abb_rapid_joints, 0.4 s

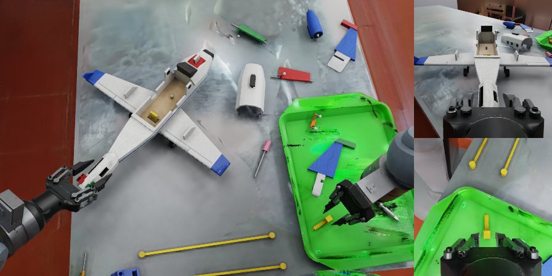R joints -150 15 92 134 3 -15 -61, 181 -291 31, -3 26 -97, 99 15 1, 28. L joints 3 -13 56 -105 -61 1 24, 470 156 85, 44 -75 -50, -86 -51 0, 54. Camera 113 41 900, 38 -16 -91, -38 -92 0
T_ROB_R: MoveAbsJ [-150.2,15.1,91.6,133.9,2.8,-14.5,-60.8], vmax, fine, tool0;
T_ROB_R: g_MoveTo 27.6;
T_ROB_L: MoveAbsJ [3.1,-13.4,56.1,-105.3,-60.6,1.1,24.1], vmax, fine, tool0;
T_ROB_L: g_MoveTo 53.9;

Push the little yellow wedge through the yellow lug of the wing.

T_ROB_R: MoveAbsJ [-150.7,13.9,90.3,133.7,2.4,-15.7,-59.1], vmax, fine, tool0;
T_ROB_R: g_MoveTo 0.0;
T_ROB_L: g_MoveTo 54.8;
